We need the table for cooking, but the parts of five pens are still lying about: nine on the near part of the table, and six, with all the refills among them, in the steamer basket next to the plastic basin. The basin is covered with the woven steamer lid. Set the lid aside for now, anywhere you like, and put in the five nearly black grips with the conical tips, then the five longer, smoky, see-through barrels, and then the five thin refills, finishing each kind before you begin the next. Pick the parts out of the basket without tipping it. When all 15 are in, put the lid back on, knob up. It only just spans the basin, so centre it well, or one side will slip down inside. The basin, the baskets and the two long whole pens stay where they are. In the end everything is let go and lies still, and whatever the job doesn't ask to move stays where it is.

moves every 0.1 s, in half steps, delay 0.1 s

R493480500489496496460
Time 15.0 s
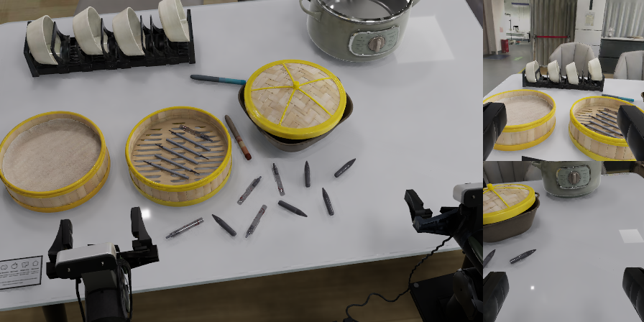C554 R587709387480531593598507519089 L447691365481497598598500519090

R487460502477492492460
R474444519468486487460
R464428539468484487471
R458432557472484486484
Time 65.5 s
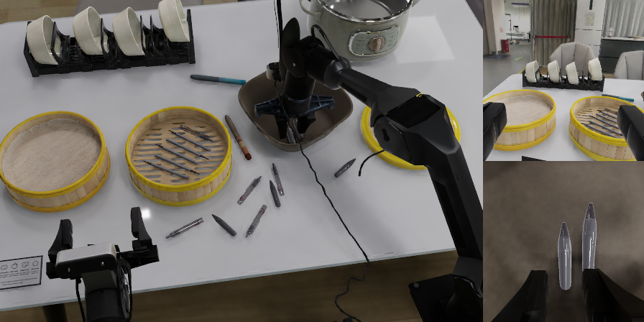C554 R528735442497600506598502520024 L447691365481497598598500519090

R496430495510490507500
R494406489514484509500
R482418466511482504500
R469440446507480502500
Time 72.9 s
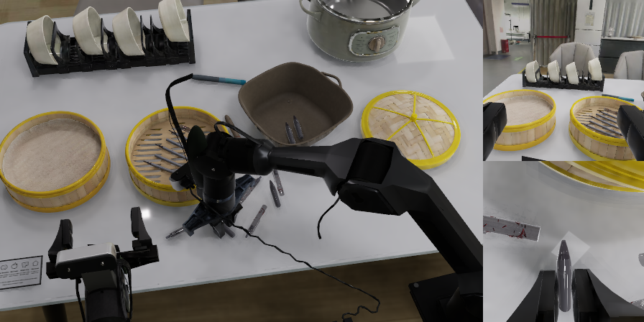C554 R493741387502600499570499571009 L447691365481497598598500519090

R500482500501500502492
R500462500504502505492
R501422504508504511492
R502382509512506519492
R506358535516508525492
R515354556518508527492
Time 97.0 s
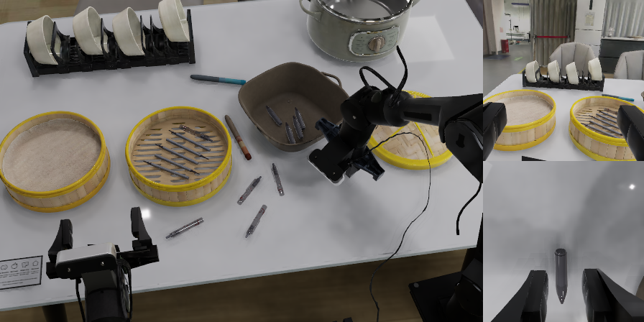C554 R555737422500599515430489571024 L447691365481497598598500519090

R501514502496500498500
R501516502496500498500
R500516503496500498500
R499508506
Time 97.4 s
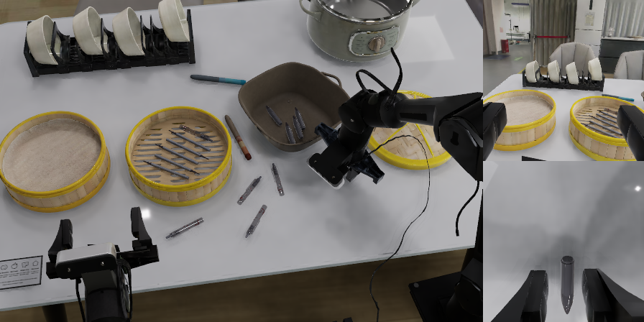C554 R555740421502599513430492571024 L447691365481497598598500519090

R498500507
R499500506
R499500506
R499500506
R499500506
hold
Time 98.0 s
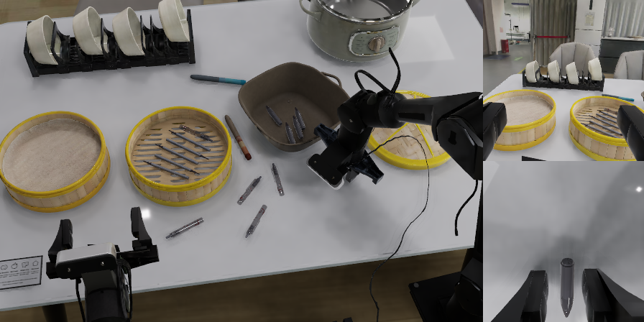C554 R555740421502599513429492570024 L447691365481497598598500519090

hold
hold
hold
R502500499500502500476
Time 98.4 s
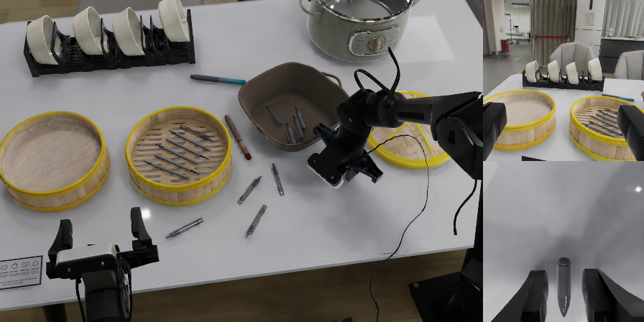C554 R555740422502599513429492570024 L447691365481497598598500519090

R502500499500502500476
R500500500500502500489
R502500499500502500492
R500500500500502500492
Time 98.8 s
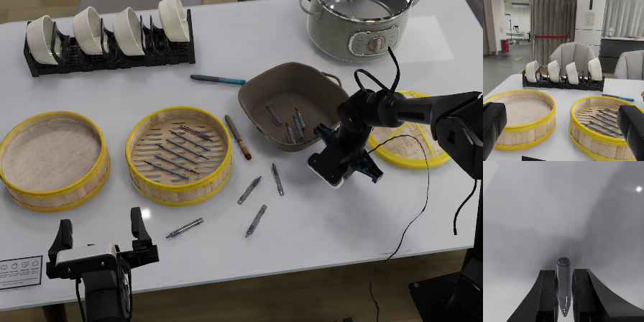C554 R555740422502599513429492570009 L447691365481497598598500519090

R500500500500502500492
hold
hold
hold
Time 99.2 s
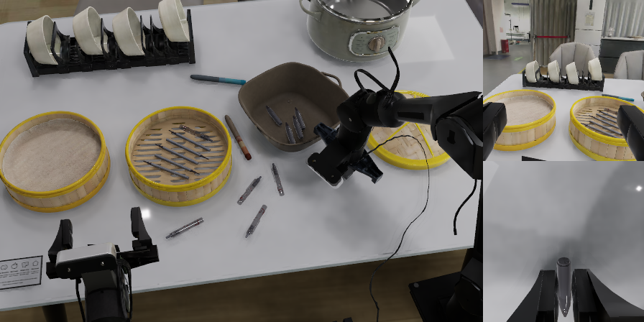C554 R555740422502599513430492571009 L447691365481497598598500519090

hold
R500480500
R500460500
R498418501501508504492
R497380502500516507492
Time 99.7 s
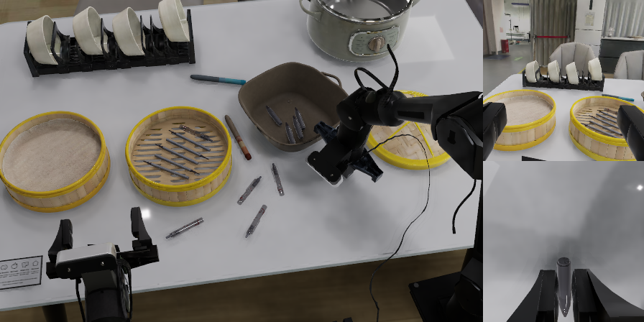C554 R555738422502599512431493572009 L447691365481497598598500519090

R485358516503522510492
R475354526504526512492
R463388540504526512492
R456420548503524510492
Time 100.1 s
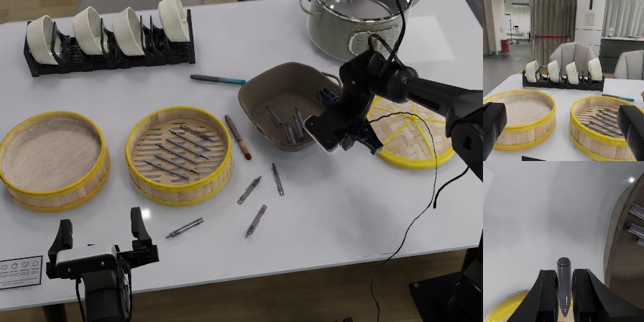C554 R552719427499599515440488579009 L447691365481497598598500519090

R451446555503520510492
R463468538500512507492
R459484538502512509492
R452494546503514510492
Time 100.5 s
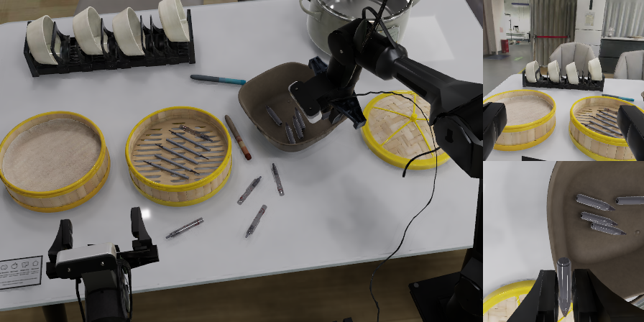C554 R546712436497599516450485585009 L447691365481497598598500519090

R442498559505516514492
R452496543504512512492
R460512533502512509492
R462526529498514507492
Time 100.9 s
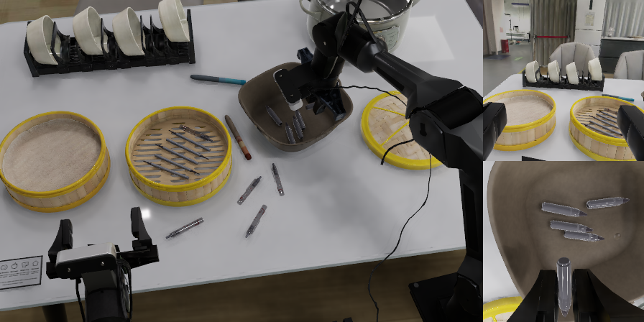C554 R539716445495598517458483589009 L447691365481497598598500519090

R460536530498516507492
R467524522498512507492
R476518511498510507492
R481510504498510507492
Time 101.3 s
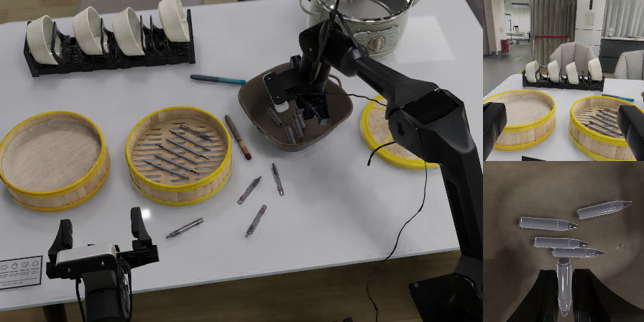C554 R536726449497599513466486593009 L447691365481497598598500519090

R481506502499510506492
R481502502499508506492
R483494500502506506492
R484484502502504506492
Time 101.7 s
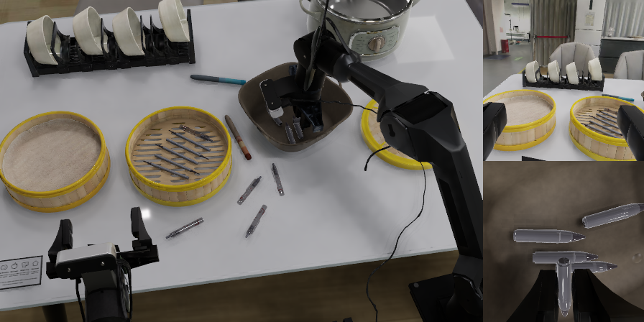C554 R535733449498600509472491595009 L447691365481497598598500519090

R484478502503506508492
R484480499503506508492
R483480500503508508492
R486482501503508508492
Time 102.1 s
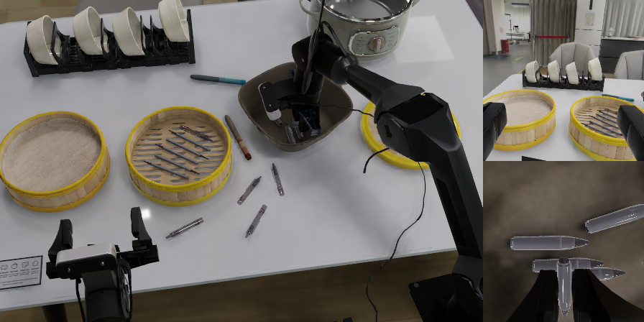C554 R535736449498600508475492597009 L447691365481497598598500519090

R486484501502508506492
R486478501503504508492
R486478501503502508492
R487478500503500508492
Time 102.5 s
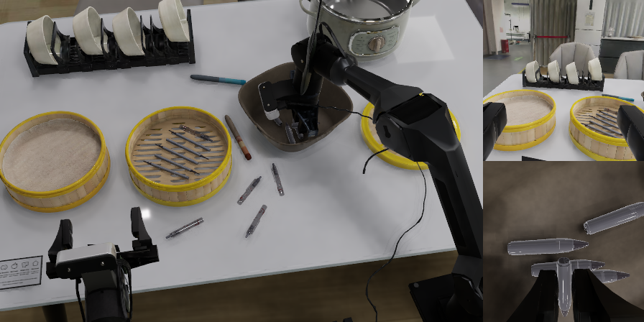C554 R535737449498600507479493598009 L447691365481497598598500519090

R487478500502500506492
R487478500504500505492
R487478500504500505492
R489480498504500505492
R490480500
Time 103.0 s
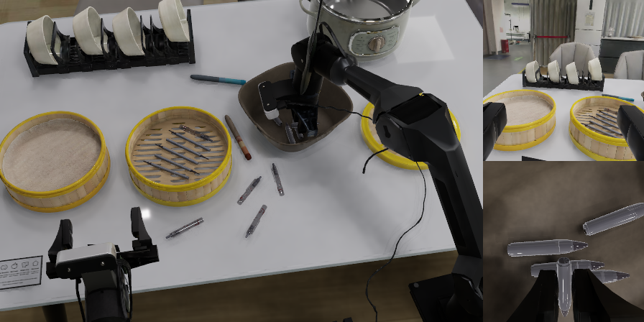C554 R535737449498600507480493598009 L447691365481497598598500519090

R493482500
R496484501
R498488501
R500494500
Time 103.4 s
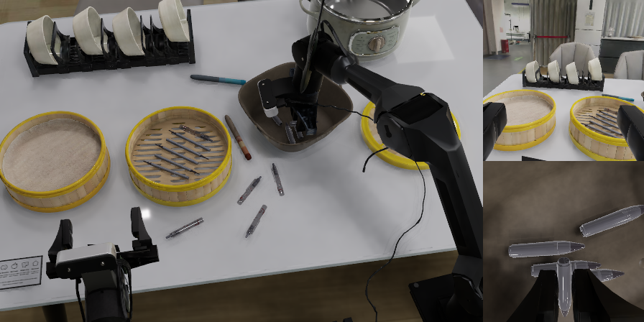C554 R534735449496600508481492598009 L447691365481497598598500519090

hold
hold
hold
hold
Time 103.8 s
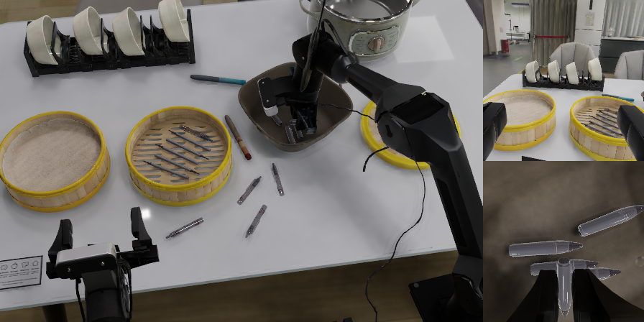C554 R534735449496600508481491598009 L447691365481497598598500519090

hold
R501500502500500500517
R501500502500498500517
R500500500500498500512
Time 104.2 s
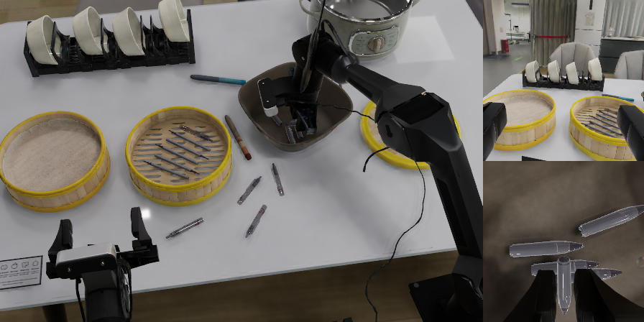C554 R534735449496600508481491598018 L447691365481497598598500519090

hold
hold
hold
hold
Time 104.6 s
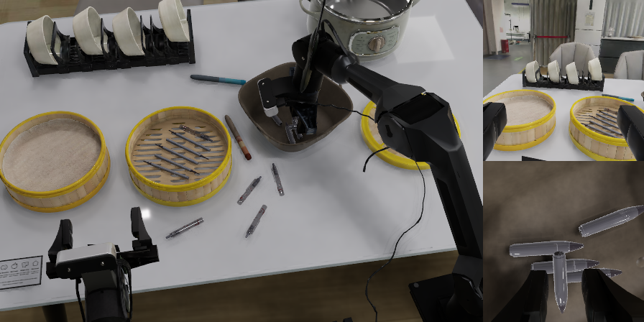C554 R534735449496600508480491598024 L447691365481497598598500519090

R500484500501506502500
R500466500502512503500
R498444494506526508500
R497428490506538511500
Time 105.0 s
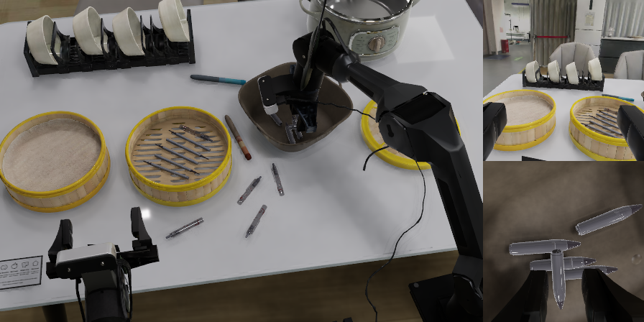C554 R533732449495599510483489598024 L447691365481497598598500519090

R491422474504546512500
R487426460501550512500
R484444442496550511500
R482460433494550509500
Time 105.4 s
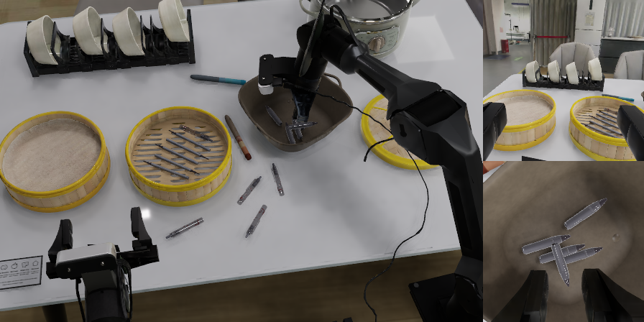C554 R531719446491598515507485599024 L447691365481497598598500519090

R481478429492550506500
R480490427491550504500
R479502428490552503500
R479510428490552503500
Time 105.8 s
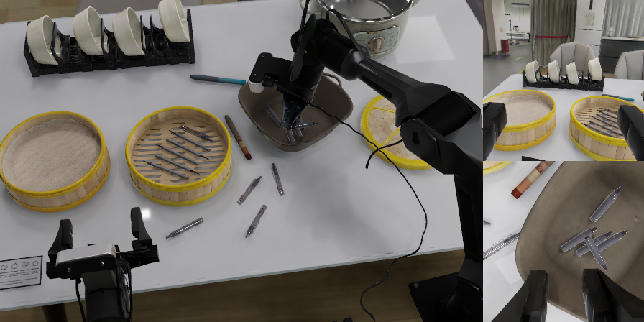C554 R527714433491599514534490593024 L447691365481497598598500519090

R480516430490552503500
R478520431491552502500
R479530438494552502500
R479542443494552502500
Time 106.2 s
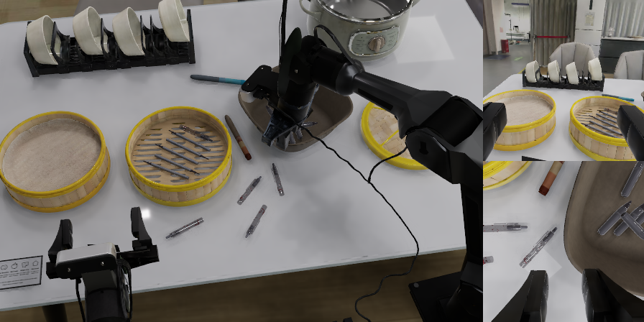C554 R523715420494599511559495581024 L447691365481497598598500519090

R484558459494550502500
R490570473496550501500
R495556486498534501500
R499556498497534500500
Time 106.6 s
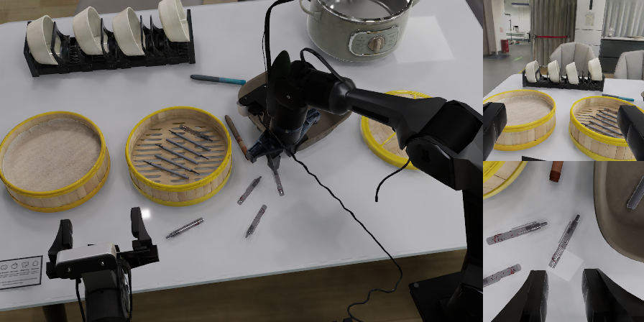C554 R521721412495599510578498562024 L447691365481497598598500519090

R500558503497532500500
R501558504499532498500
R502558503498530497500
R504552502498528497500
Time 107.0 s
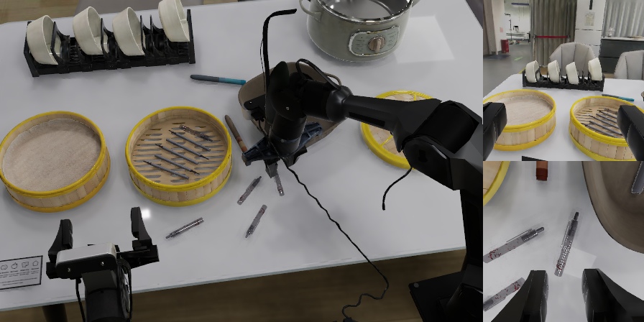C554 R520727412495599510588499547024 L447691365481497598598500519090

R504546502498524497500
R504542502498522497500
R502536503498516497500
R504536502498520497500
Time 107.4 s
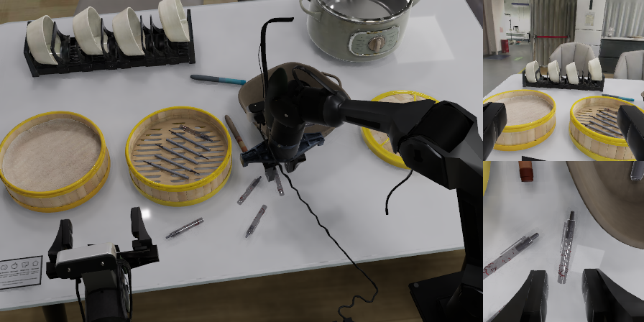C554 R520730412496599510594500535024 L447691365481497598598500519090

R504538502498526497500
R506540501496530498500
R507536502498522497500
R507530502499510496500
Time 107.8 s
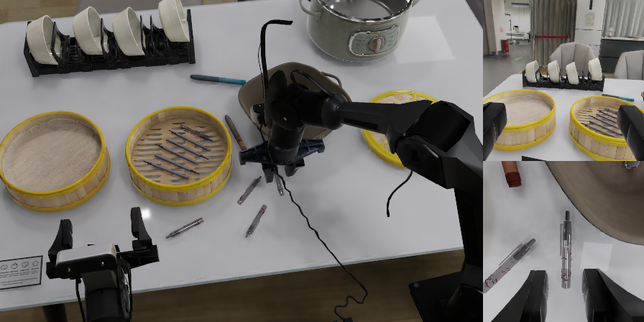C554 R520733412496599510598502522024 L447691365481497598598500519090

R505526504499504496500
R505524504
R507522502
R507522502
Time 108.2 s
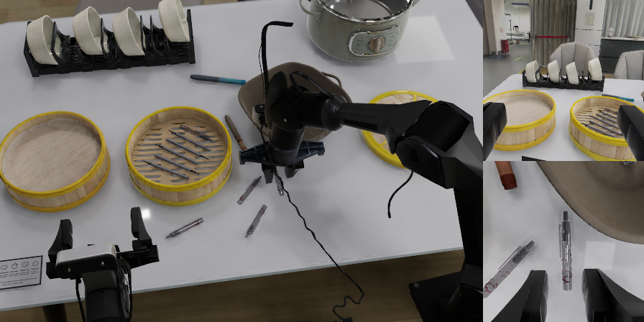C554 R520734412496599510598502519024 L447691365481497598598500519090

R506518501
R503512500
R501506502
hold
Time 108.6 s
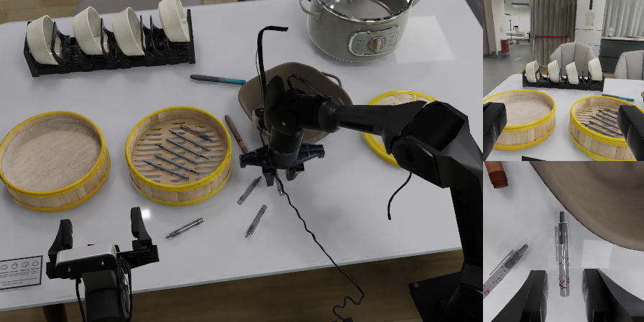C554 R520736412498599510598500519024 L447691365481497598598500519090

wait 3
R499506498499498498500
R496512498
R497512500499496498500
R497512500499498498500
